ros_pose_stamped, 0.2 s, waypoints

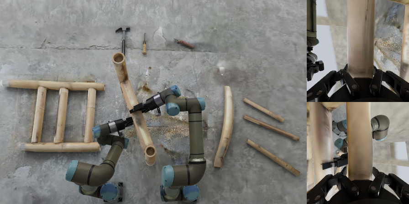R 469 108 515, -31 84 -44, -15 42 90, 88. L 477 77 340, 35 -92 -20, -5 20 -98, 77. Camera 2 3 2158, 31 -1 -95, 0 -100 1
right_pose: {position: {x: 0.4686, y: 0.1078, z: 0.5150}, orientation: {x: 0.149, y: -0.837, z: -0.519, w: 0.093}}
right_gripper: {position: 0.0876}
left_pose: {position: {x: 0.4774, y: 0.0767, z: 0.3400}, orientation: {x: -0.130, y: 0.763, z: -0.621, w: 0.122}}
left_gripper: {position: 0.0765}

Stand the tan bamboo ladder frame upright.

right_pose: {position: {x: 0.4689, y: 0.1064, z: 0.5159}, orientation: {x: 0.146, y: -0.838, z: -0.519, w: 0.088}}
right_gripper: {position: 0.0454}
left_pose: {position: {x: 0.4775, y: 0.0767, z: 0.3390}, orientation: {x: -0.131, y: 0.763, z: -0.621, w: 0.122}}
left_gripper: {position: 0.0876}
